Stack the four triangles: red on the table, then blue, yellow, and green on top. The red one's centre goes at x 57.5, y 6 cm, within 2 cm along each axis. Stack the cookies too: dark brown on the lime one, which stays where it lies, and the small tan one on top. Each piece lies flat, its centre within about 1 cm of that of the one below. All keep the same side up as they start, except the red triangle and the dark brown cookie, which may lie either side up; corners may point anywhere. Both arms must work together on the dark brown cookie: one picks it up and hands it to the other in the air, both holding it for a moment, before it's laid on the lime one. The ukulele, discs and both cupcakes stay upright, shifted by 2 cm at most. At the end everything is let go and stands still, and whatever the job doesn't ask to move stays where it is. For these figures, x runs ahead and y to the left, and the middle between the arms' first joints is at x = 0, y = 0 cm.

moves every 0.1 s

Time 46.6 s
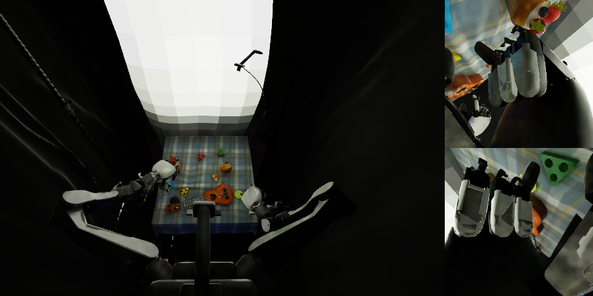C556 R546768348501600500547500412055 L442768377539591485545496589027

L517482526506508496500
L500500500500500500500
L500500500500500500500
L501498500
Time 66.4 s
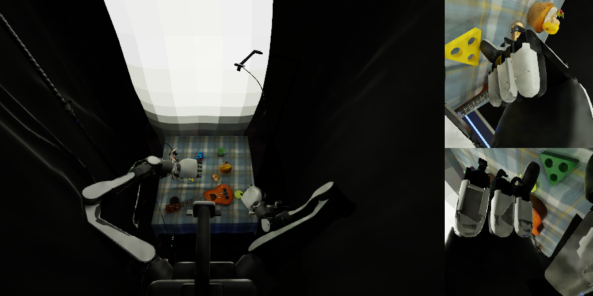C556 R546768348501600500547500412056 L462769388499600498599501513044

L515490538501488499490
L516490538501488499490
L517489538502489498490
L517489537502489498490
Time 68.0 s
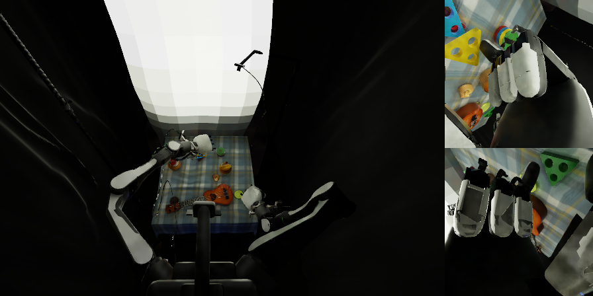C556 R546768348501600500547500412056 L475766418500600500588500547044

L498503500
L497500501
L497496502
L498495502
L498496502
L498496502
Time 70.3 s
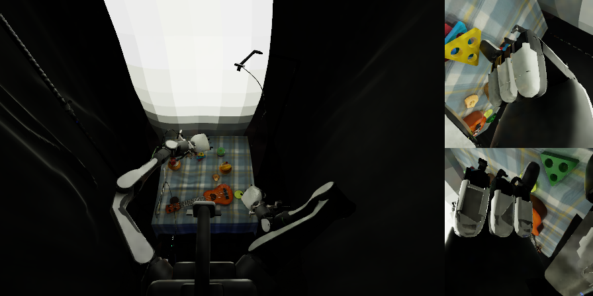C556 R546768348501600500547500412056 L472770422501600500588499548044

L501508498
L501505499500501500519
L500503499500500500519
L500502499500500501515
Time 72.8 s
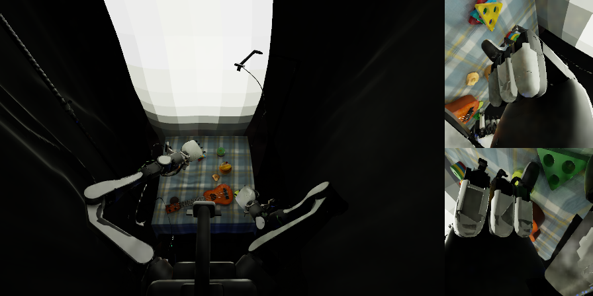C556 R540776351500600500550500414056 L463761404504600501571497570054

R500504500500500500470 L478492468500487501500
R500503500500500500470 L480492473500489501500
R500503502500500501479 L483493478500490501500
R499500502500499501486 L486495482500492501500
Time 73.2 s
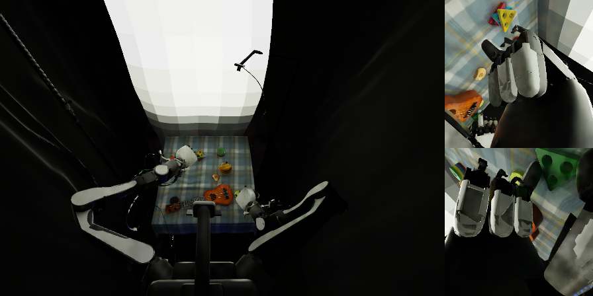C556 R540776350500600500550500413043 L456758393502600501559498581054

R499500502500500500486 L490496486500494501500
R500500502500500500486 L492497489499496500500
L493497491499496500500
L493497493500496501500
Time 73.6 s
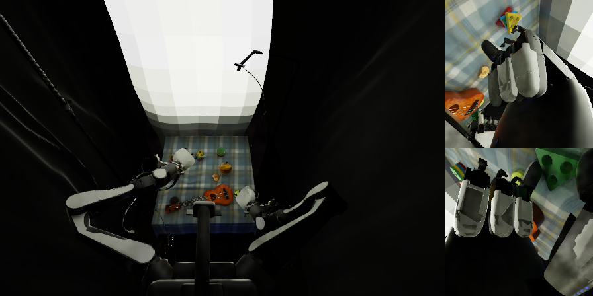C556 R540776351500600500550500413043 L454758388501600500554499584054

L494497494500496501500
L495497494500497500500
L495497494500497500500
L494498494
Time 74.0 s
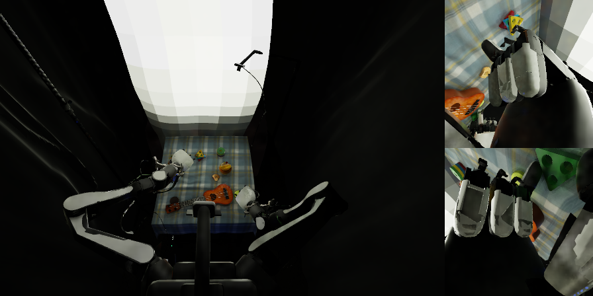C556 R540776351500600500550500413043 L452757386501600500551500586054

L496498497
L498499499
hold
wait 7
R500495500 L492494500500495500500
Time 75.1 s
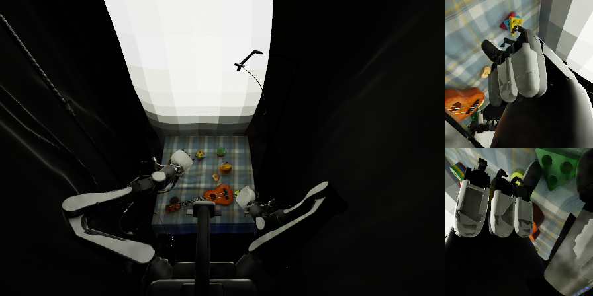C556 R540776351500600500550500413043 L451757385501600500550500586054

R500489500 L484488500500491500500
R497478505 L473479501500486500500
R493471510502501500490 L466472502501483500500
R488472520 L470475502501485500500
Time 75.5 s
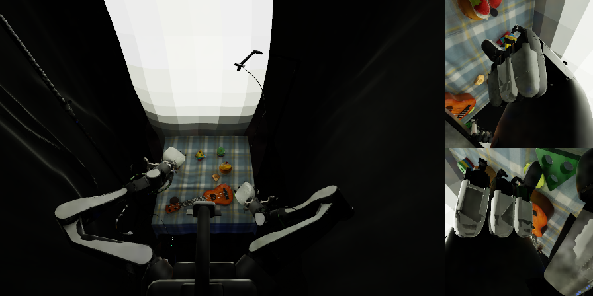C556 R539769354501600501550500413043 L441750385500600498534502594054

R484476525502501501490 L478481502501490499500
R481480527502500502490 L485487500501493499500
R480483529502500502490 L492492500501496499500
R479485530 L496497500
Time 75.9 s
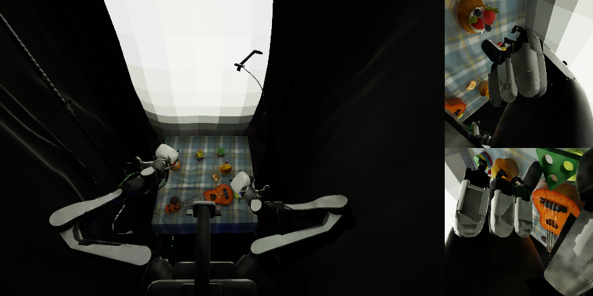C556 R533761365502600503549502413043 L436746385500600499525501597054

R478486529502500503490
R477487530502499503490
R478488531
R477489531
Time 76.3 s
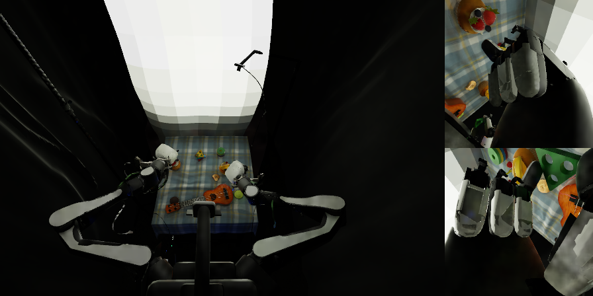C556 R526756376500600505550504413043 L436746385500600499525501597054

R476490532
R476491532
R476491532
R476492532500499502490
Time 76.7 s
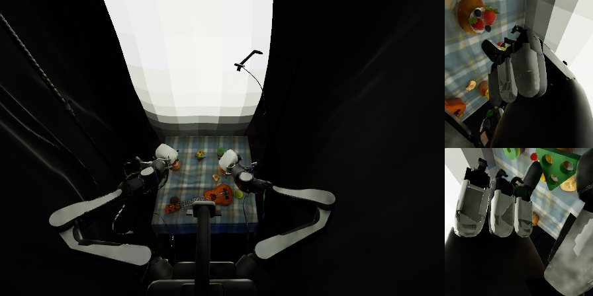C556 R520753387500600505550504413043 L436746385500600499525500597054

R475494532
R476495532499499501490
R476498533
R475499533499499500490
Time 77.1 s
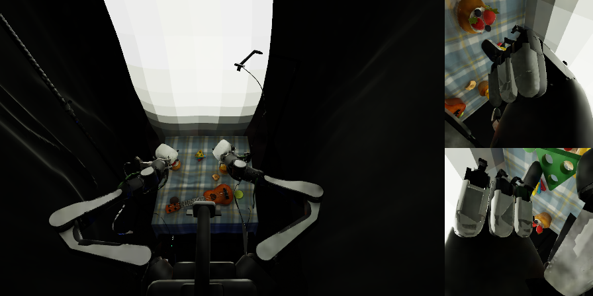C556 R512751399499600504550504414042 L436746385500600499525500597054

R475501532
R474503532498499500490
R473506532
R474507531499499501490
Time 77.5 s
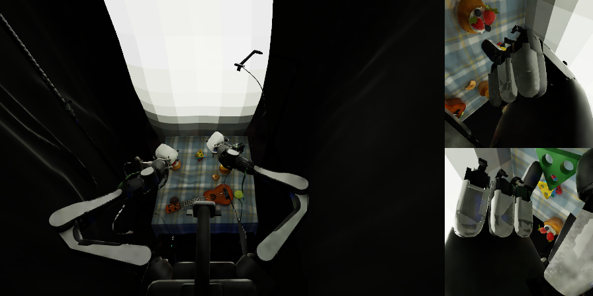C556 R504752413500600502551502414042 L436746385500600499525500597054

R473510529
R473512527499499500490
R475512524
R480510516
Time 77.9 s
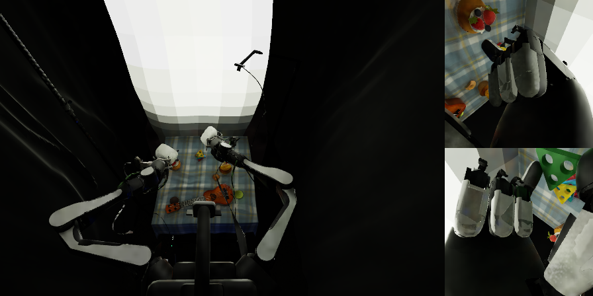C556 R496755422500600502552502415042 L436746385500600499525500597054

R483510509499499500490
R484511504
R486511502
R487509501
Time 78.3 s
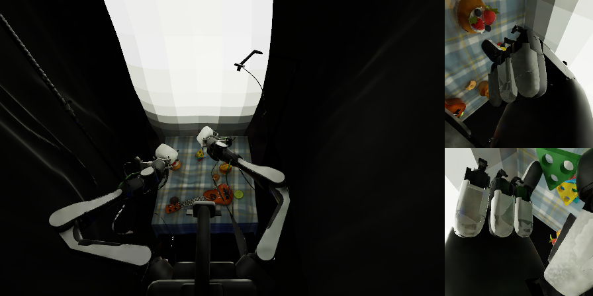C556 R491759425499600501552501415042 L436746385500600499525500597054

R489507501499499499490
R491506501
R494504500
R496505499
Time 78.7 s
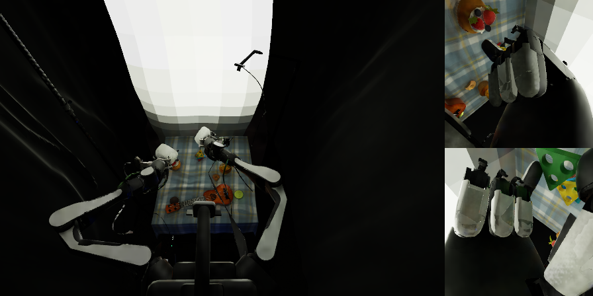C556 R488761426500600500553500415042 L436746385500600499525500597054

R499507499
R500509499
R499506499
R499503500
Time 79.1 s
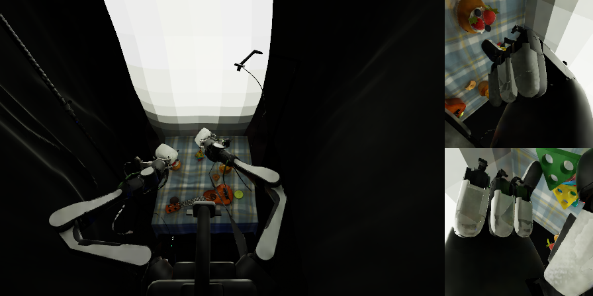C556 R488764426500600500553500415042 L436746385500600499525500597054

R498501499
hold
hold
R489502495
R478504491
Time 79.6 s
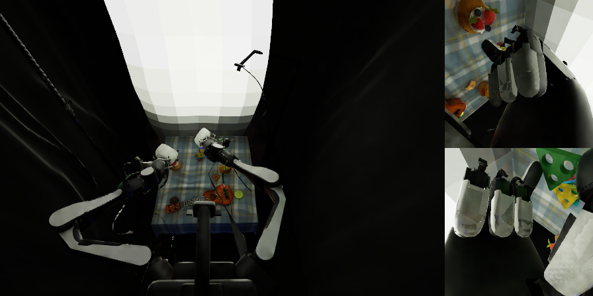C556 R487764425500600500552500415042 L436746385500600499525500597054

R472504489
R473504489
R479504491
R489503495
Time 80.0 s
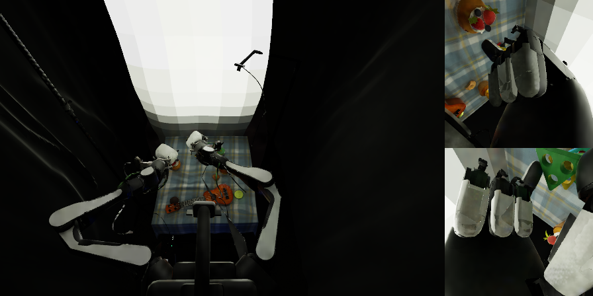C556 R477765421499600500554500416042 L436746385500600499525500597054

R492503497
R494503498
R493503497
R492503496
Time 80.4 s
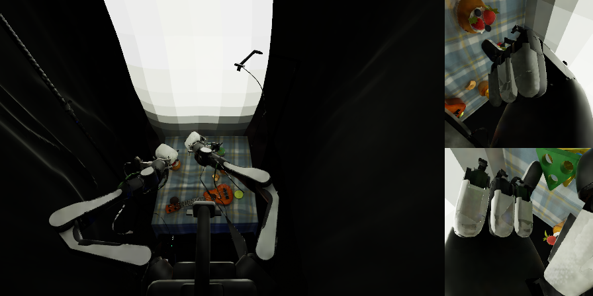C556 R475766421500600500553500415042 L436746385500600499525500597054

R494505497
R498507498
R501506499
R501504500
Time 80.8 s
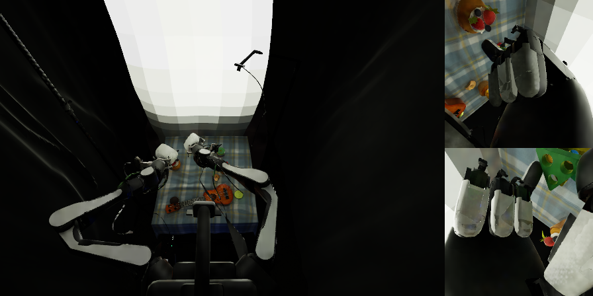C556 R474768420500600500553500415042 L436746385500600499525500597054

R500503501
R500502500500500500522
R500502500500500500522
R500501499500500500515
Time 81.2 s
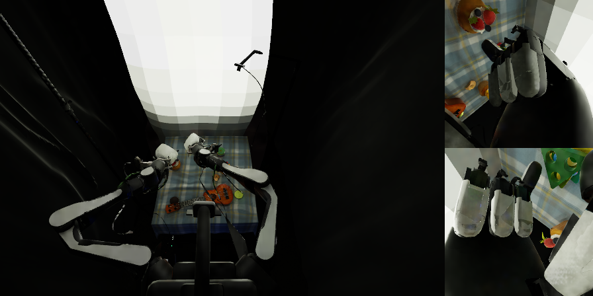C556 R474768421500600500553500415050 L436746385500600499525500597054

R500501500500500500510
R500500500500500500507
R500501499500499500506
R500501499500500500505
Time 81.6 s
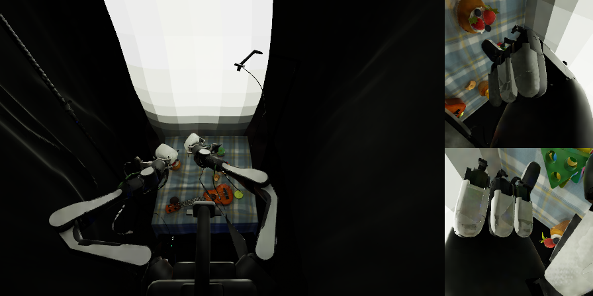C556 R474768421500600500553500415054 L436746385500600499525500597054

hold
hold
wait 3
R500490500 L490496501500498500500
R500481500 L481493503500496501500
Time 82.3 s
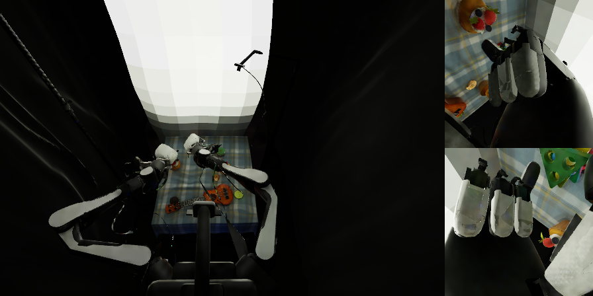C556 R474768420501600500553500415054 L436746385501600499526501597054

R495475494498498499500 L469488505500493501500
R494475488497496497500 L462487506500491500500
R492482486497497498500 L464488505501491500500
R489486479496495497495 L465489505501492500500
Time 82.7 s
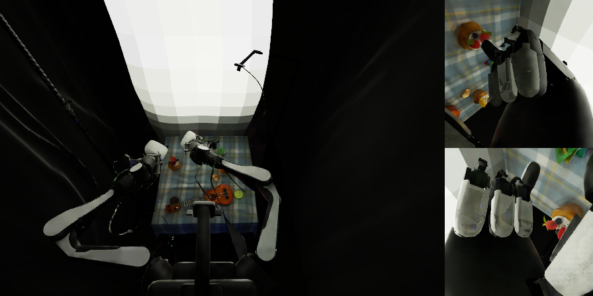C556 R472759416504600497557495418054 L424741387499600499517501599054

R486487471494493495495 L465489504500493500500
R482487466493493495500 L463488505501492499500
R486490477496495497500 L473491504501493499500
R485492476496494496495 L474492503501494500500
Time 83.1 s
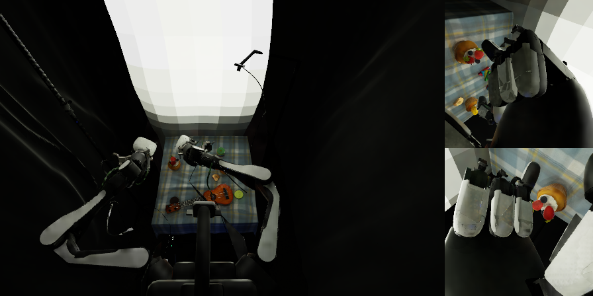C556 R467754406511599491563486423054 L413737388500600499510501600054

R484493471495493494495 L473492502500494500500
R482492465493493493500 L469490503500493499500
R484493475495494496500 L475493502500494499500
R483495475495494496500 L480494502501495499500
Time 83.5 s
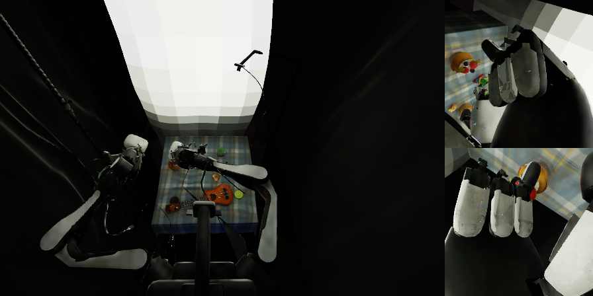C556 R461752396519597484568475431050 L404734389500600500504500600054

R483498471494493493500 L483495502500496500500
R481499465493492491500 L481494502500496500500
R483499475495494495500 L487497501500497500500
R482501476495494495500 L493499500
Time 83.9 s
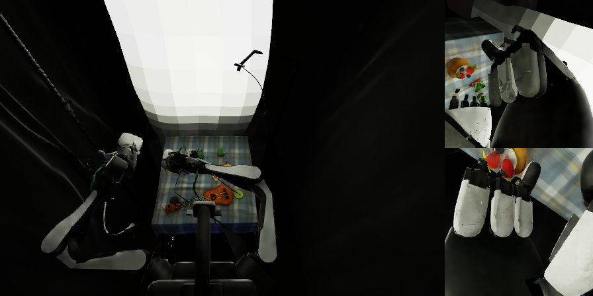C556 R456752385530593479571464439050 L400732390500600500501500600054

R483503474494494493500 L497500500
R483504470493493491500
R479506465492492491500
R479508465492492492500
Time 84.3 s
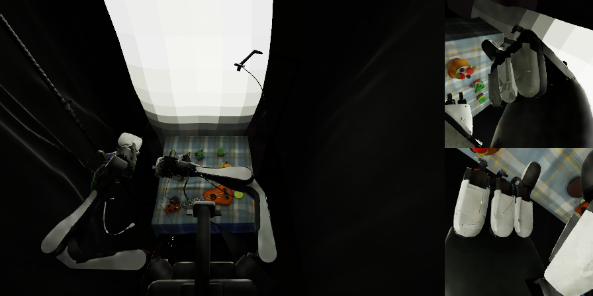C556 R451754376540588474571452448050 L399732390500600500500500600054

R481508469493493492500
R487507479496495494500
R492508483497497496500
R496510485497497497500
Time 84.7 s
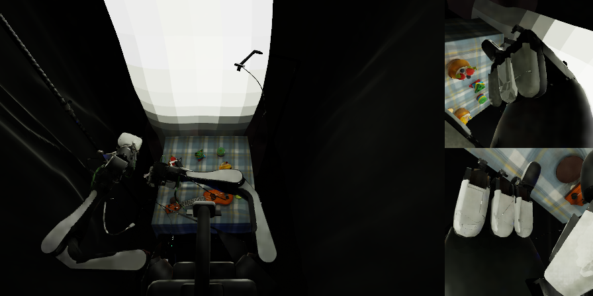C556 R445756367549583472570444457050 L399733390500600500500500600054

R499511488497498497500
R499509490498498497500
R498506491498498498500
R498505492
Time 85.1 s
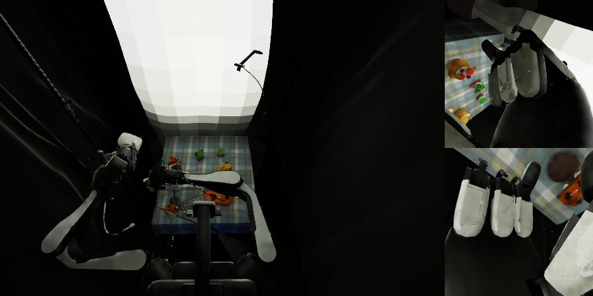C556 R445760363553580471569440461050 L399733390500600500500500600054

R499504495
R499505497
R499507498
R499508498
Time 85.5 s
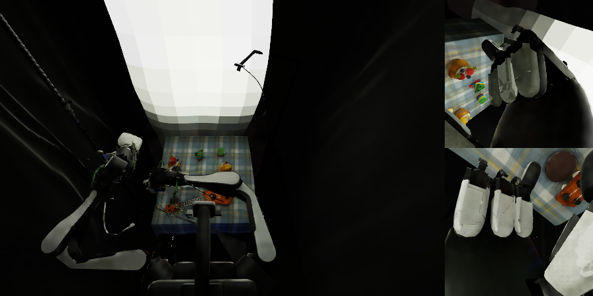C556 R445762362553579470569439461050 L399733390500600500500500600054

R498506498
R498502499
hold
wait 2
R502503495
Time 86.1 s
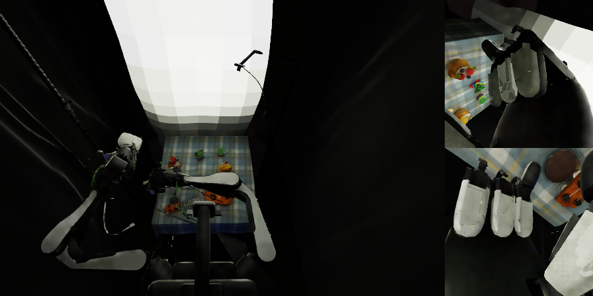C556 R445763361553579470569439461050 L399733390500600500500500600054

R504507489
R506509485499500499500
R507510484
R507508486
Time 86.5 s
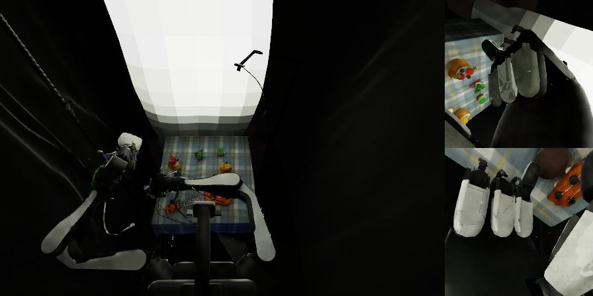C556 R446766356553579469569439461050 L399733390500600500500500600054

R508508486
R506510491
R503512496
R502509500
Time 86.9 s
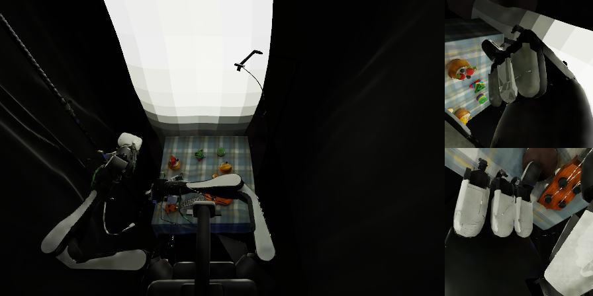C556 R448770353554579469569438461050 L399733390500600500500500600054

R501505500
R501506500
R501506500
R501506504
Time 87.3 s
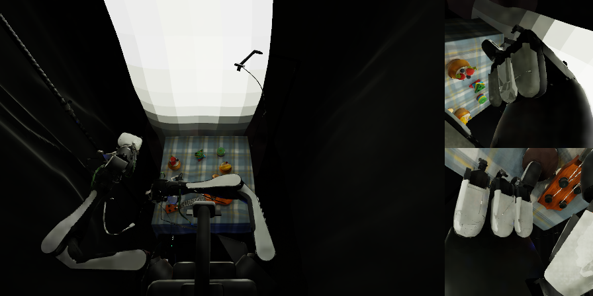C556 R448770353554579470569438461049 L399733390500600500500500600054

R501506508
R501506513
R502506518
R503506520
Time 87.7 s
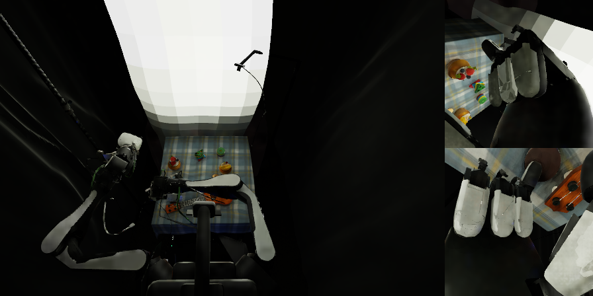C556 R447770356553579469569439463049 L399733390500600500500500600054

R504505520
R505505518
R506505516
R505505510
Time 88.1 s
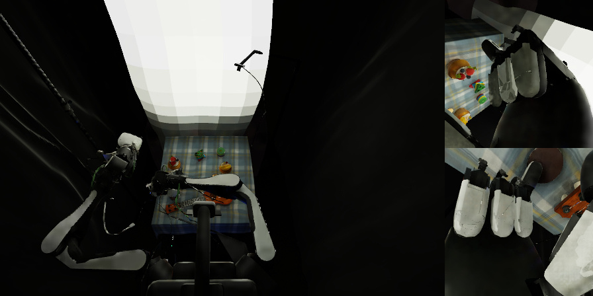C556 R446770361553579469570439462048 L399733390500600500500500600054

R505504506
R505499504
R505493503
R504487503
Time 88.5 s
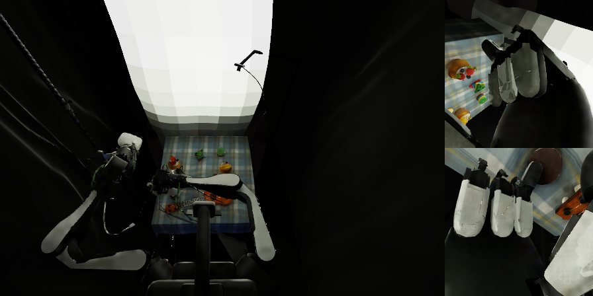C556 R447769363553579469569438461048 L399733390500600500500500600054

R503482502
R501484502500496504500
R501489503499493508500
R502496506498491512500
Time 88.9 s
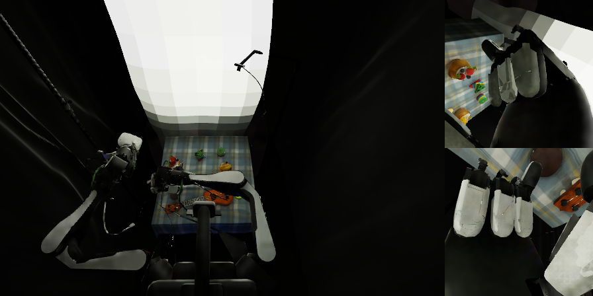C556 R447764363550582472575443467048 L399733390500600500500500600054

R504499508498490513500
R505501509498490515504
R505502509498491515500
R505503508499491515506
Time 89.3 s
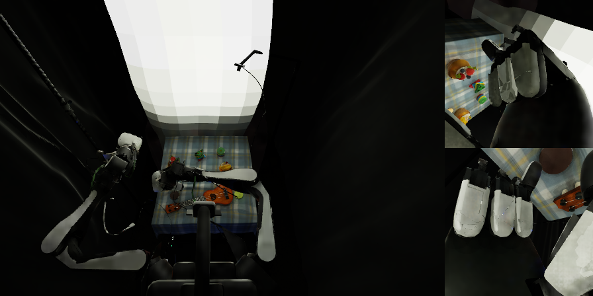C556 R447764366537590478589459481048 L399733390500600500500500600054

R505504508499491516506
R505504507499492516508
R506504507500493516508
R506504507501493516507
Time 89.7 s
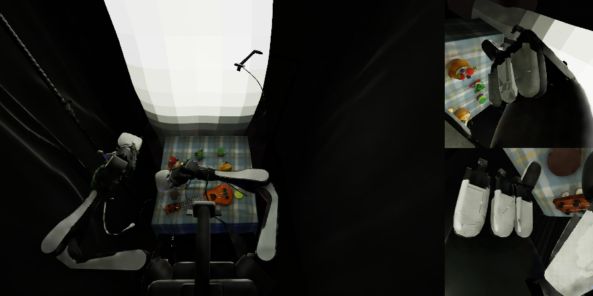C556 R447765368519597483598480495051 L399733390500600500500500600054

R506504505501494516505
R505505503501496514505
R505506501501498511500
R504507500500500506500
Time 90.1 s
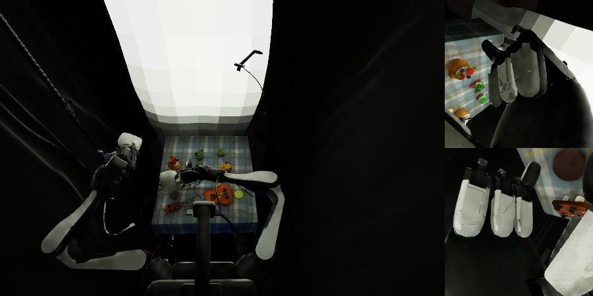C556 R447767369504599487600497502052 L399733390500600500500500600054

R504508499
R502508500
R501505500
R500502499
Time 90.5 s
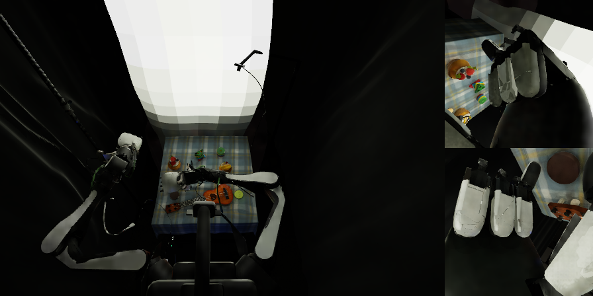C556 R448769369502599486600498501053 L399733390500600500500500600054

hold
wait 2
R497503495
R493507489
R490509485
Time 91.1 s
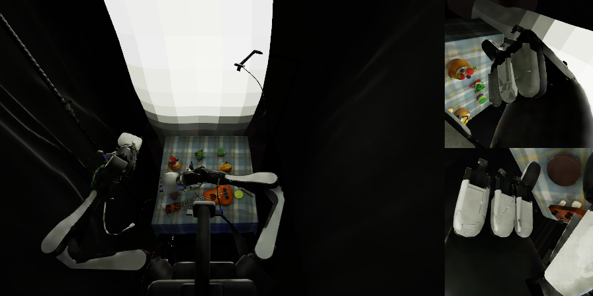C556 R447771368502599486600498499053 L399733390500600500500500600054

R489509482
R492505487
R493504490
R494504491
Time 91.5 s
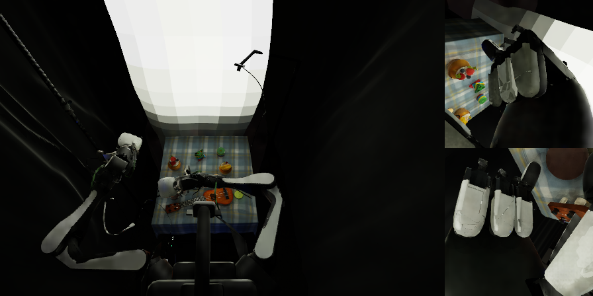C556 R444773364502599486600498500053 L399733390500600500500500600054

R494505491
R495503491
R497504494
R498506497
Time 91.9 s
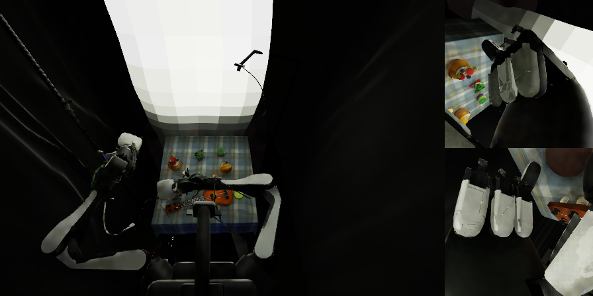C556 R443774362502599486600498500053 L399733390500600500500500600054

R500508499
R500508498
R500507500
R500506500500500499468
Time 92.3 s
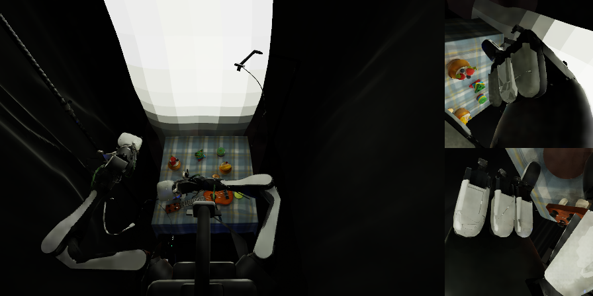C556 R442776361501599486600499501050 L399733390500600500500500600054

R501505499500500499468
R501505500500500499476
R502504499499500499489
R503504499499500499489
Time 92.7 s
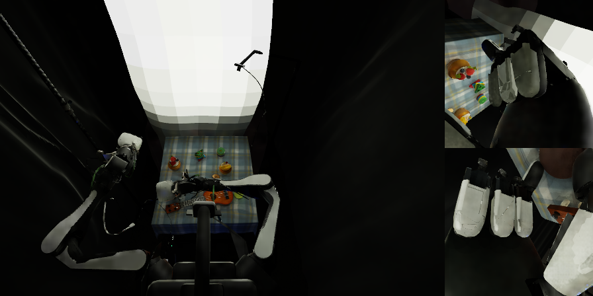C556 R442776361501599486600499501037 L399733390500600500500500600054

R503504500500500499489
R503503500
R502503499
R502503499
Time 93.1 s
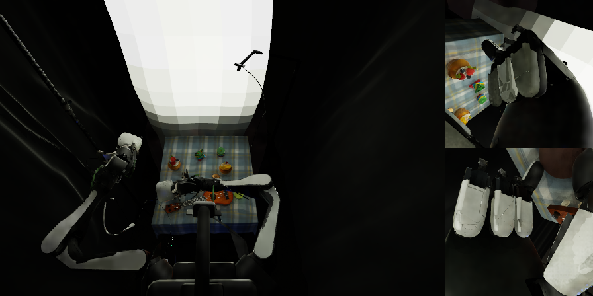C556 R442776361501599486600499501037 L399733390500600500500500600054

R502503499
R502503499
R502502499
R502502500
R502502500
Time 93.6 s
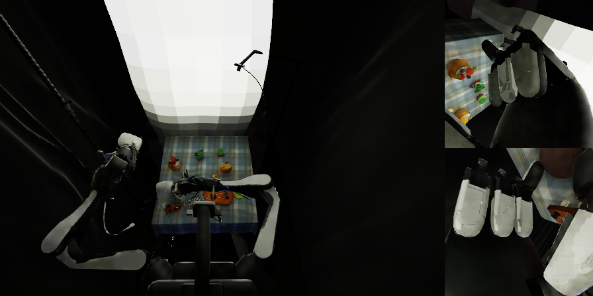C556 R442776361501599487600499501037 L399733390500600500500500600054

R501502499
R501502500
R501502500
R501502500
R501502500
R501496500
R501491500
R502481500495501500490
